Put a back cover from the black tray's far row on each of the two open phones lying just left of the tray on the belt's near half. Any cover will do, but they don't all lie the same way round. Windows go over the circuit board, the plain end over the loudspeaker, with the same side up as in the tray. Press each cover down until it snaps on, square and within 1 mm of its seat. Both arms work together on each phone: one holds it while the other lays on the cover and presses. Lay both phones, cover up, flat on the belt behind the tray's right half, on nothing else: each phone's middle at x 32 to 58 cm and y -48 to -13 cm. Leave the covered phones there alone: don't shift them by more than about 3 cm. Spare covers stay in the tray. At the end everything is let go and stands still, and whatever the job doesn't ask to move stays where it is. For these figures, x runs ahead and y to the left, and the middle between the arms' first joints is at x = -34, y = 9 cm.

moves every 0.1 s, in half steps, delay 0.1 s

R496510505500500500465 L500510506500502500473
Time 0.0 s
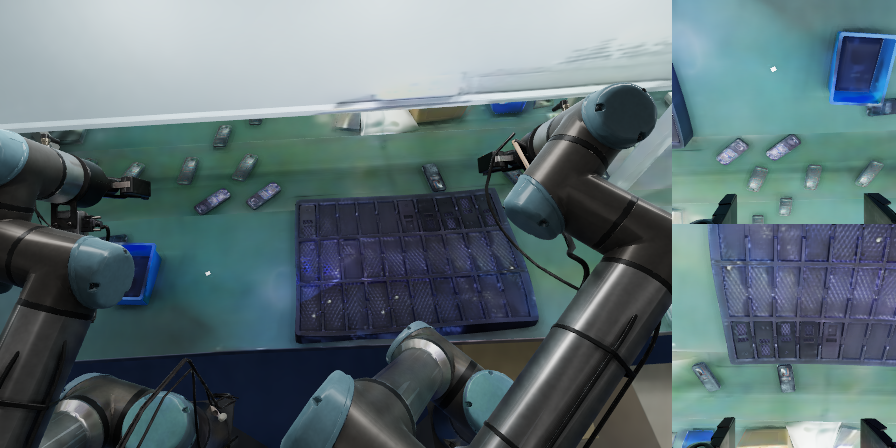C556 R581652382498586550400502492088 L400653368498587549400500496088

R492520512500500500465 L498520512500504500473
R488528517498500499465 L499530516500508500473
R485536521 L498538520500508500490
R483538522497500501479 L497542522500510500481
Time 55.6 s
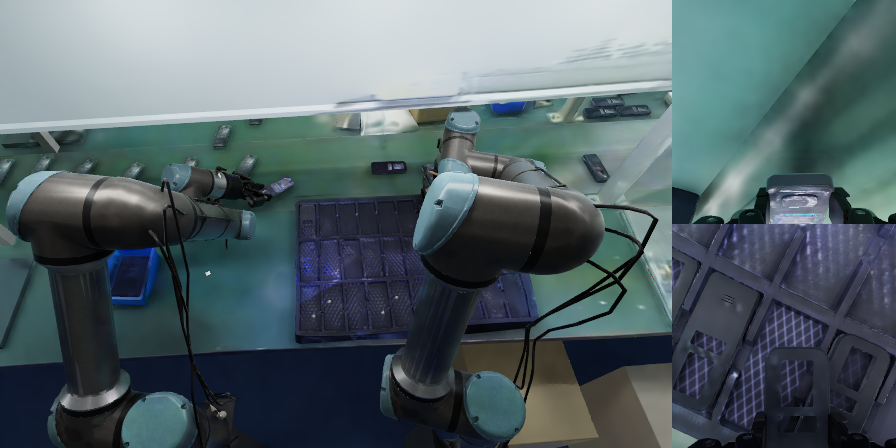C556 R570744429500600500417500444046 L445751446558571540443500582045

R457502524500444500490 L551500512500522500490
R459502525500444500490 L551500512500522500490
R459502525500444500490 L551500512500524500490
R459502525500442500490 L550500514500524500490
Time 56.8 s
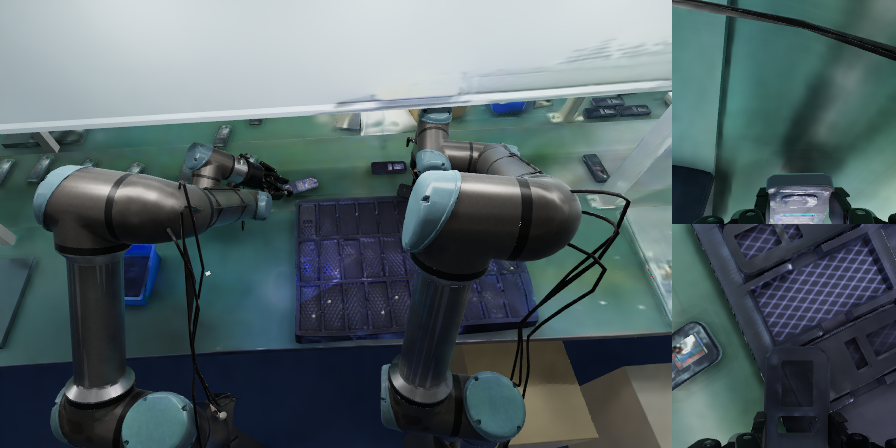C556 R556744438500600501469501405046 L463751450567571522469500595045

R484502510498480499490 L550500509498522499490
R487502508498482499490 L550500509498522499490
R487502507500484500490 L550500509498522499490
R488502505500484500490 L550500509500524500490
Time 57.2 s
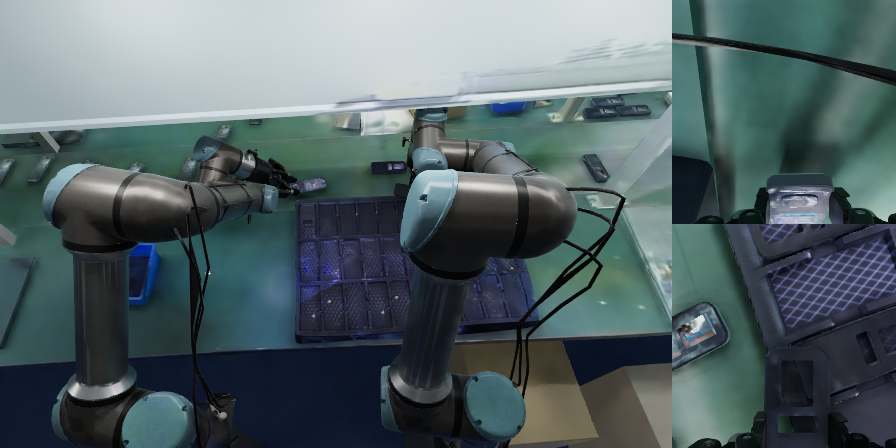C556 R555744439500600500476500403046 L468751451569571516477500597045

R488502505500484500490 L552500508500520500490
R489502507500484500490 L552500508500516500490
R489502507499486502490 L552500508500512500490
R489502507499486502490 L552502508500508500490
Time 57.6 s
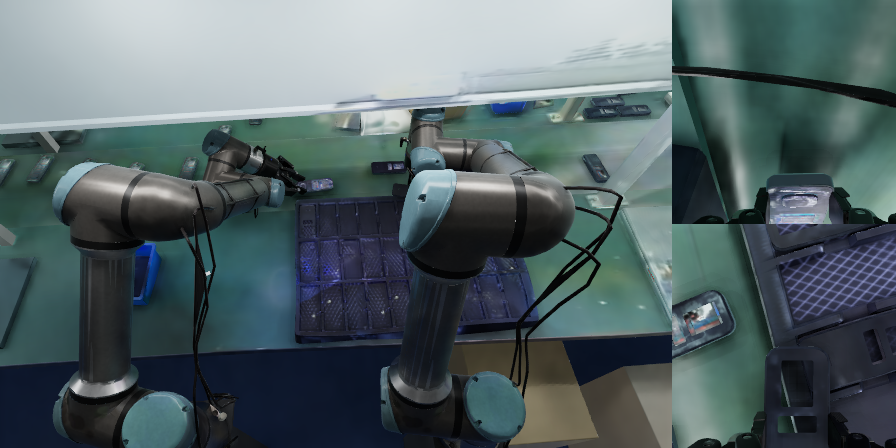C556 R553744440500600500482500402046 L473751452570571510485500599045

R490502505499486502490 L552502508
R488502505500486500490 L550502507
R488502505500486500490 L550502507
R487500507500486500490 L550500507500502500490
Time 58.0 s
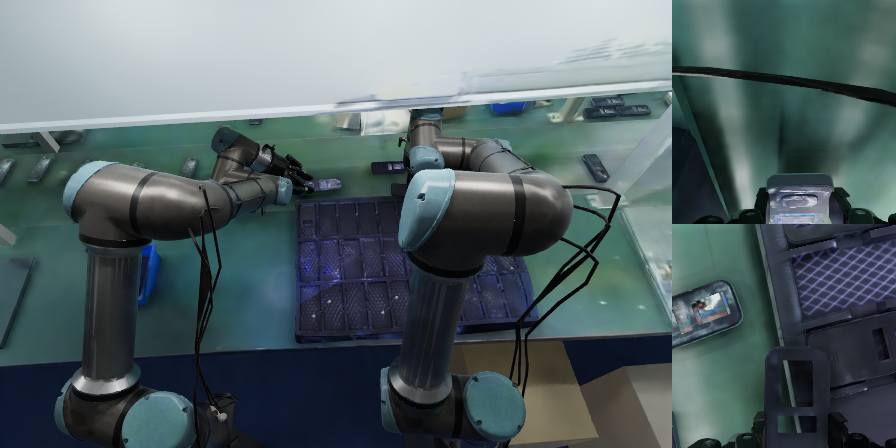C556 R552744440500600500489500401046 L480751453570571508488500599045

R489500507500486500490 L550500507
R489500507500484500490 L550500507500504500490
R490502505500484500490 L553500506
R490502505500484500490 L551500505
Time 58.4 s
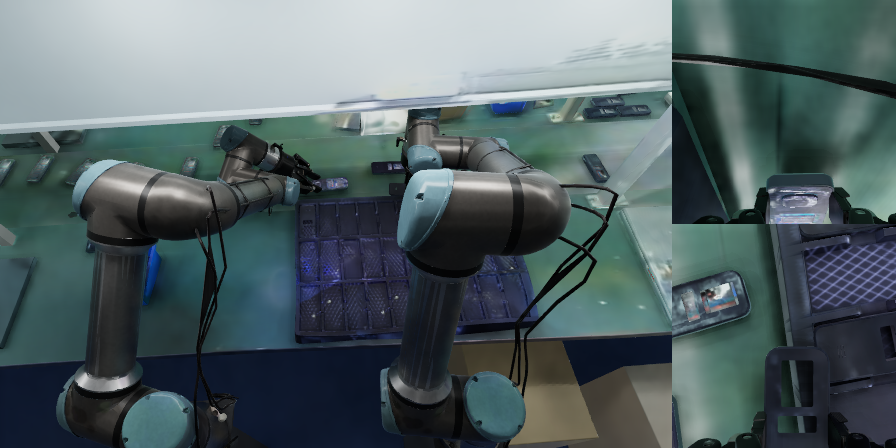C556 R551744441500600501494501400046 L485751454570571508488500599045

R490502505500486500490 L551502505
R490502505500488500490 L551502503500504500490
R490502505500490500490 L551502505
R493502502498492499490 L551500503
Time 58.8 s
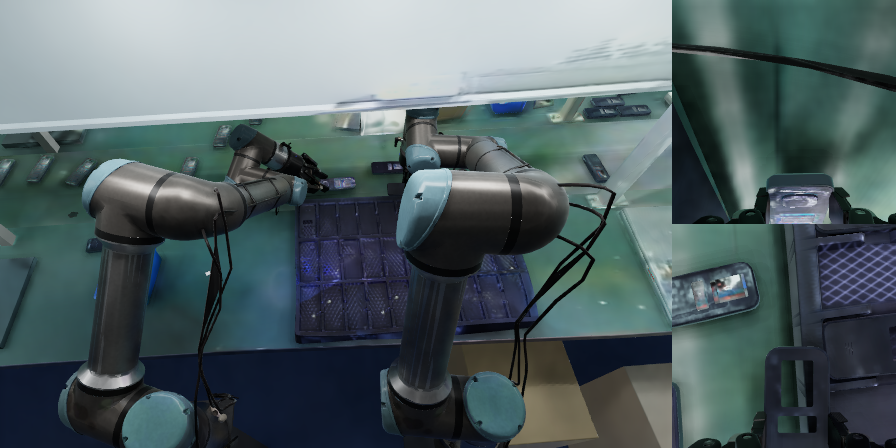C556 R550744442500600501500501400046 L492752454570571507490501599045

R496502501 L551500503
L551500503
L551500503500504500490
L553502504
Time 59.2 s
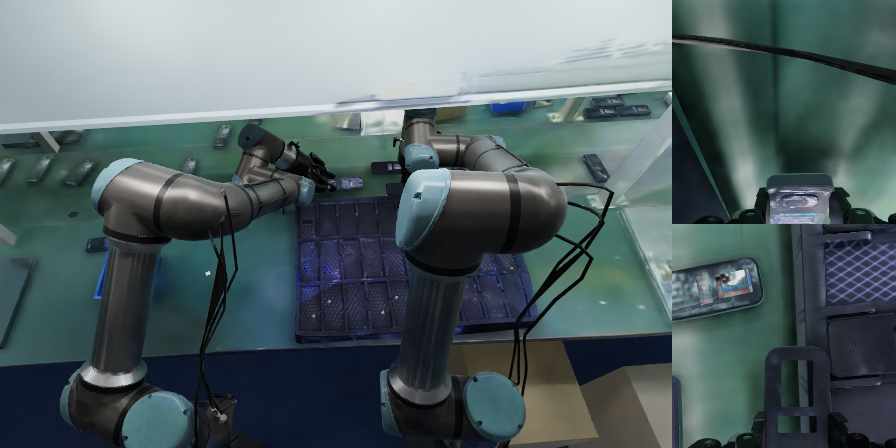C556 R549744442500600500502500400046 L498752455570571506491500600045

L551502505
L551502503
L551502503
L551500503500502500490
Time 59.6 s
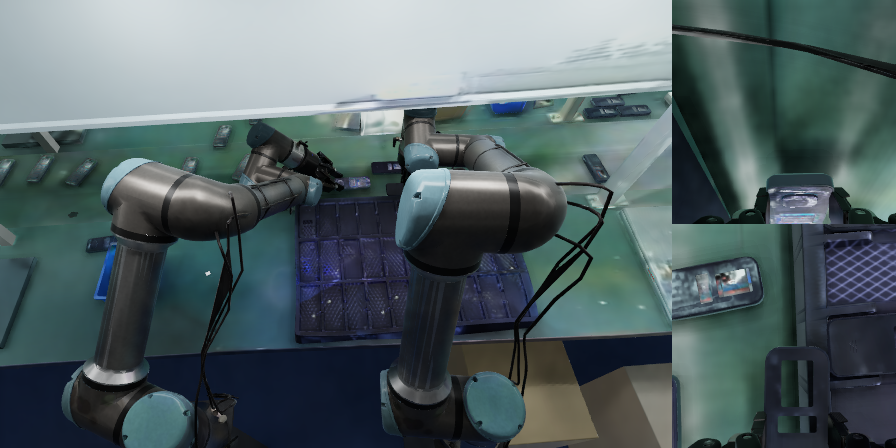C556 R549744442500600500503500400046 L503752455570571505492501600045

L551500503
L553500504500504500490
L551500503
L551502503
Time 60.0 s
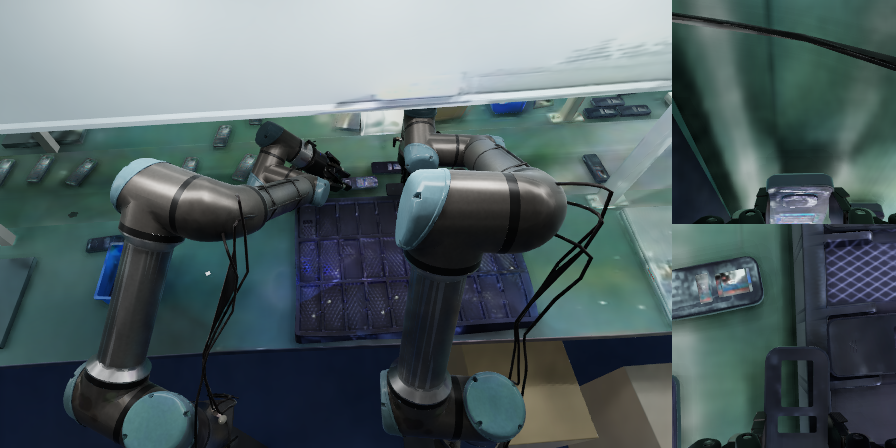C556 R549744442500600500503500400046 L509752456571571505493500600045

L551502503
L551502503500504500490
L551502503
L551502503
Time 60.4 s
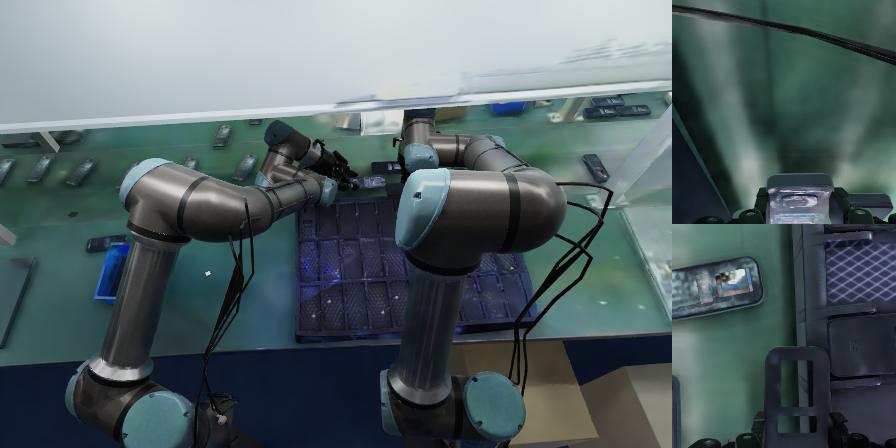C556 R549744442500600500503500400046 L515752456571571504494500600045

L551502503
L551502503
L551502503500504500490
L549502503
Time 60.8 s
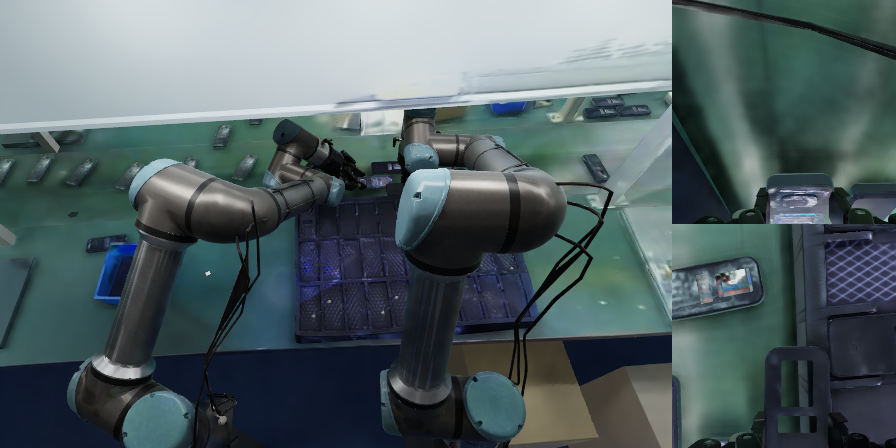C556 R549744442500600500503500400046 L521752457571571503495500600045

L539500502
L537502503
L533502502
L533504502
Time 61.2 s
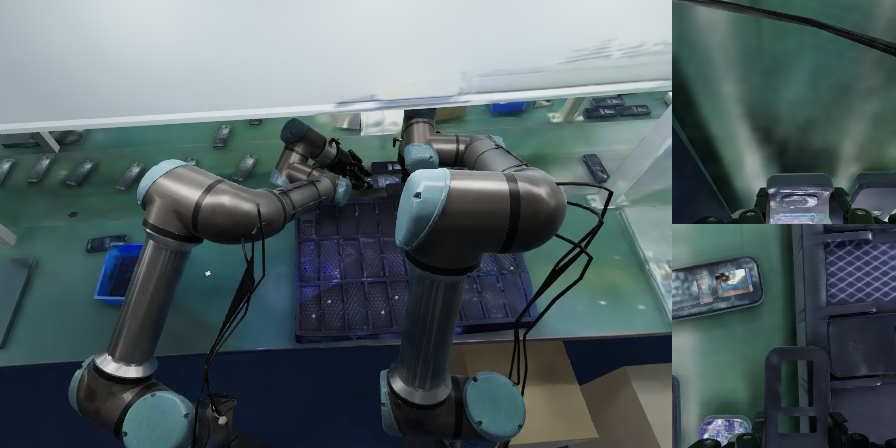C556 R549744442500600500503500400046 L525752457571571502496500600045

L527504502
L523504501
L519504500
L516504501
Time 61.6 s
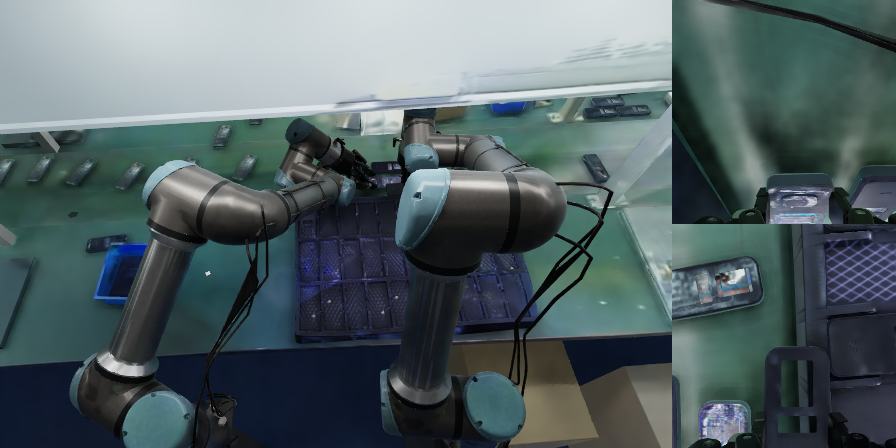C556 R549744442500600500503500400046 L529753457571571502496500600045

L516504501
L515504500
L515504500
L515504500
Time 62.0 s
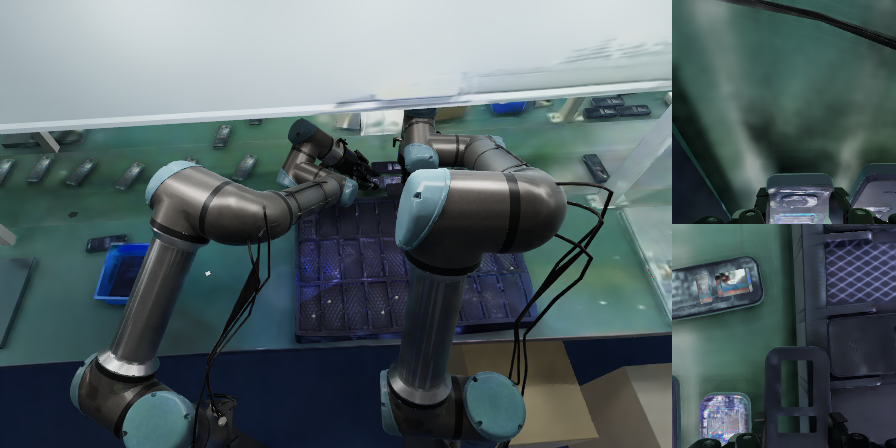C556 R549744442500600500503500400046 L530753458571571502496500600045

L515504500
L513506500
L513506500
L513508500
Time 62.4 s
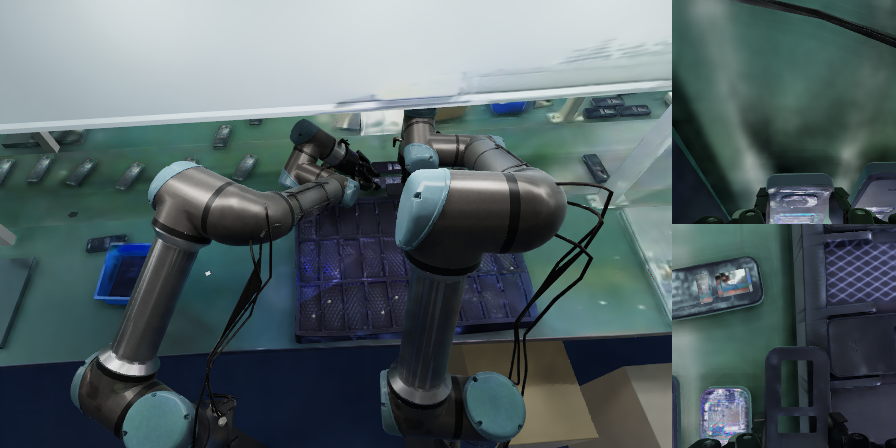C556 R549744442500600500503500400046 L531754458571571502496500600045

L513508500
L510506501
L508506500
L506506500
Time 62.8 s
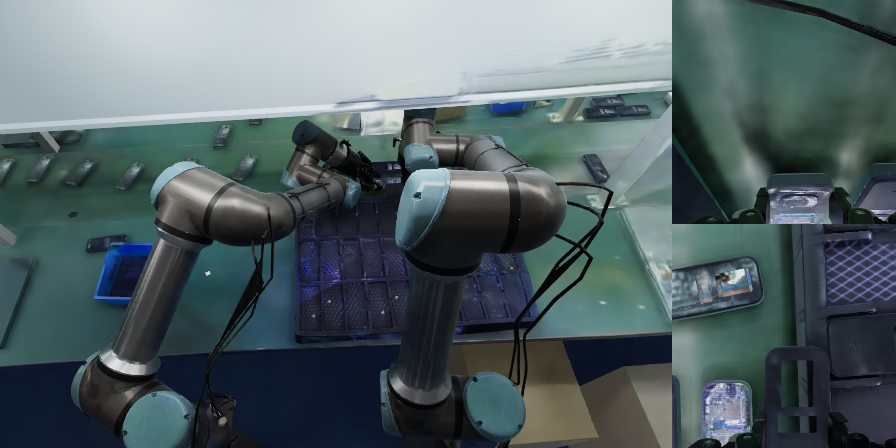C556 R549744442500600500503500400046 L532755458571571502496500600045

L506506500
L506506500
L506506500
L506506500
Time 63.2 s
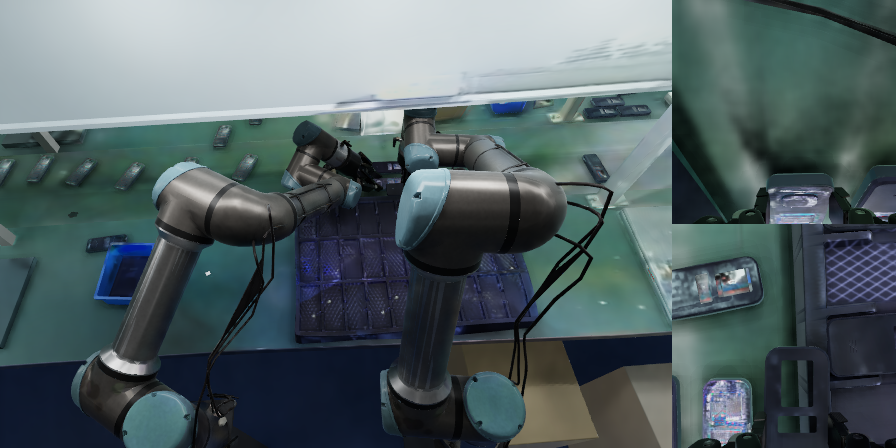C556 R549744442500600500503500400046 L533755458571571502496500600045

L506506500
L508508500
L508508500
L506506500
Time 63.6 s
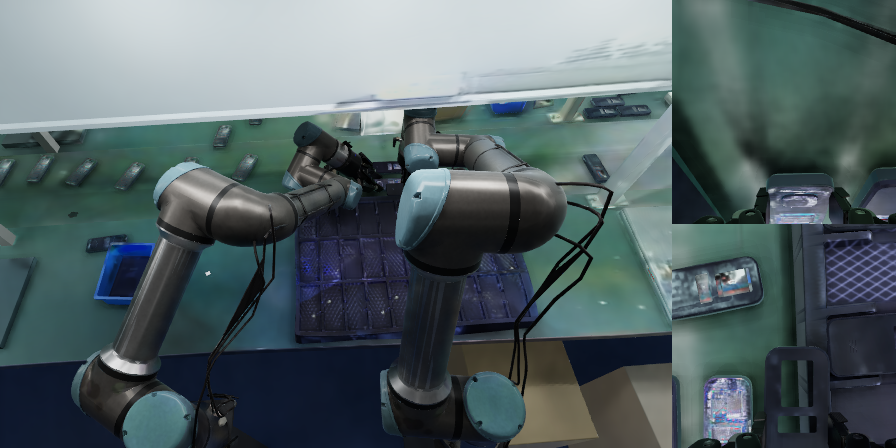C556 R549744442500600500503500400046 L533756458571571502496500600045

L506506500
L506506500
L506506500
L506504500
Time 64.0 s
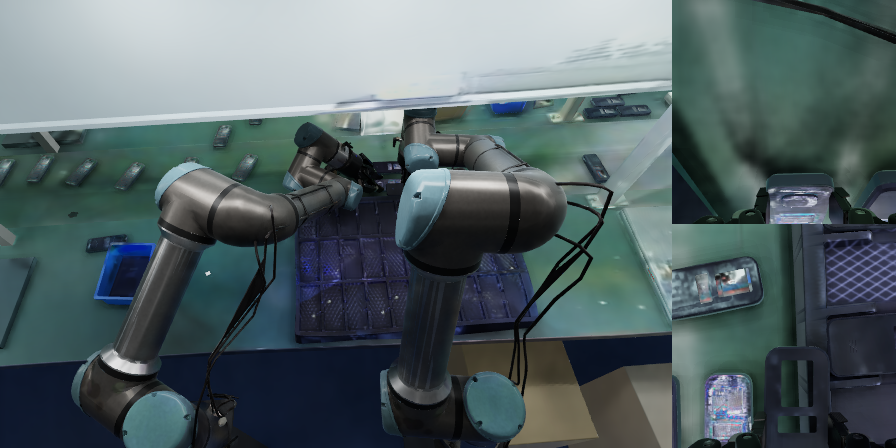C556 R549744442500600500503500400046 L534757458571571502496500600045

L504502499
L504502499
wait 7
R500502513
R499506525
R498510535
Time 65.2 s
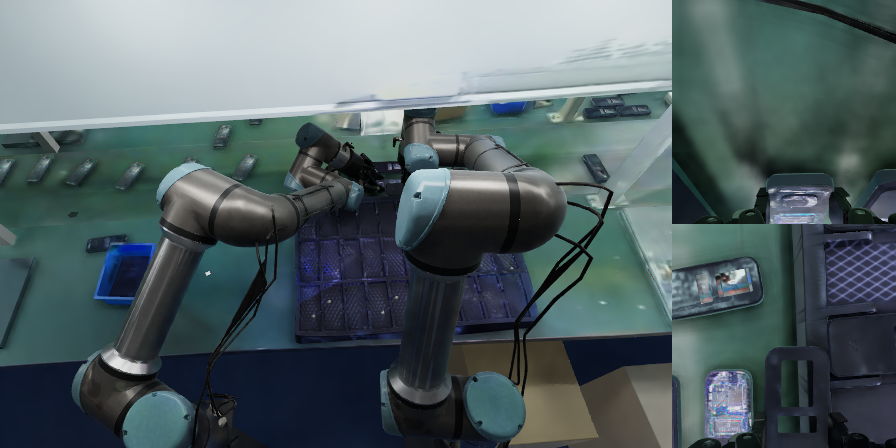C556 R549744443500600500503500400046 L535757458571571502496500600045

R498514541
R497514543
R496516545499500502490
R496516545 L498500499500502500514
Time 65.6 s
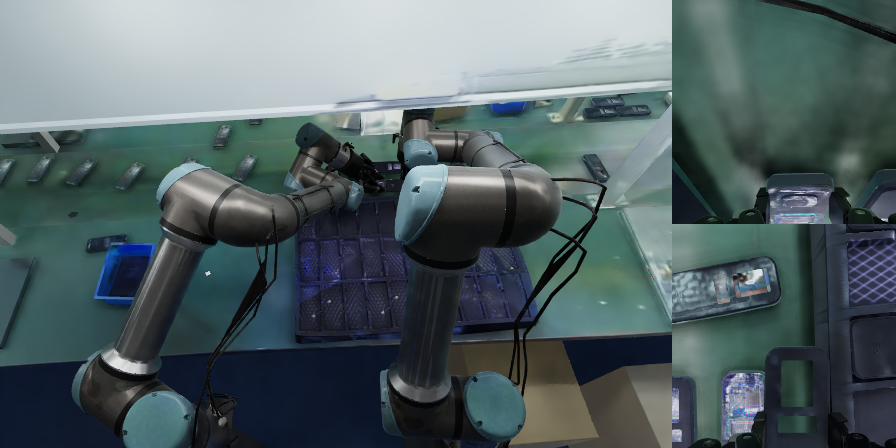C556 R549745447500600500503500400046 L535757458571571502496500600045

R494516546 L498500499500502500511
R494516546 L499500497500502500511
R495516544 L499502497500500500511
R494514534 L498502499500500500511
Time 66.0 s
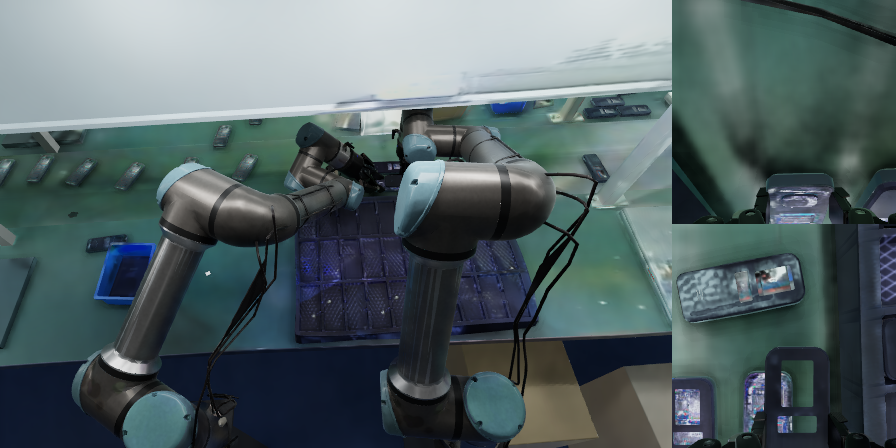C556 R549747453499600500503500400046 L535757458571571502497500600057

R489516528
R487518523501500496490
R483518520
R483518514500500494490
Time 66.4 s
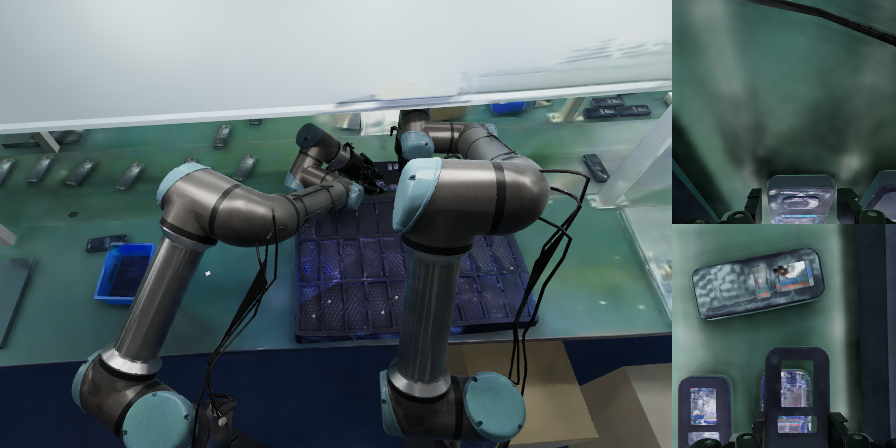C556 R548748456499600500503500400046 L535757458571571502497500600056

R484518510500500492490
R486516506500500492490
R486514504500500492490
R487512502500500494490
